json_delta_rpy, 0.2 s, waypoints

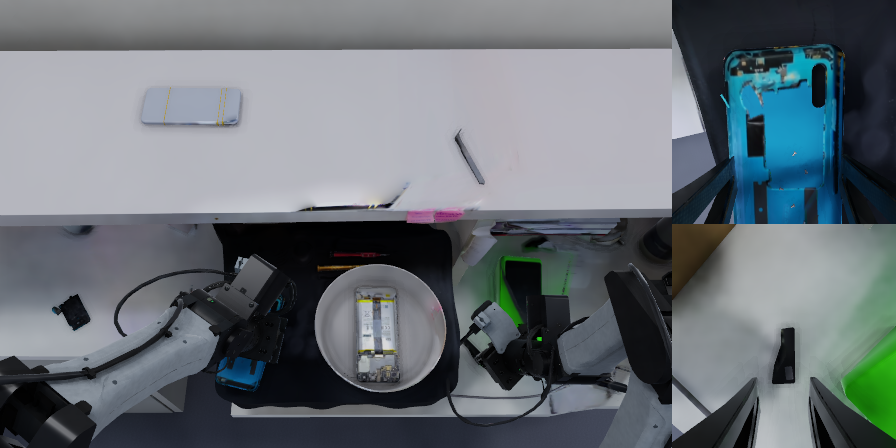R 269 -263 -108, 31 28 -91, 66 -76 -1, 36. L 264 154 31, 28 -4 -96, -22 -98 -3, 70. Camera 5 42 856, 49 -3 -87, -1 -100 3

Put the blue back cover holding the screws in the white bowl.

{"right": {"position": {"x": 0.5, "y": 0.2, "z": 0.1}, "rotation": {"roll": -0.2, "pitch": -0.3, "yaw": -0.2}, "grip": 0.37}, "left": {"position": {"x": 8.3, "y": -5.9, "z": 16.4}, "rotation": {"roll": -1.9, "pitch": -2.7, "yaw": -0.1}, "grip": 0.30}}
